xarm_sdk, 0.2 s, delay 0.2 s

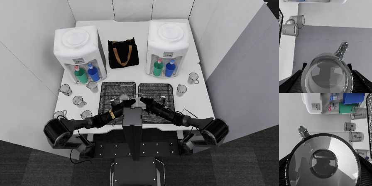R 218 -40 260, 50 87 -2, -3 -1 -100, 71. L 211 13 259, 47 -88 -2, 3 -1 100, 61. Camera -162 -4 1091, 47 -2 -88, -3 -100 1
right.set_servo_cartesian([217.9, -39.6, 259.5, -91.4, 1.5, -29.8])
right.set_gripper_position(603)
left.set_servo_cartesian([210.5, 12.6, 259.2, 91.1, 1.4, 28.3])
left.set_gripper_position(519)

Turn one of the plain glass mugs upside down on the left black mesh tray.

right.set_servo_cartesian([216.9, -38.5, 260.5, -91.5, 1.9, -29.3])
right.set_gripper_position(848)
left.set_servo_cartesian([210.5, 12.5, 259.0, 91.2, 1.4, 28.3])
left.set_gripper_position(428)
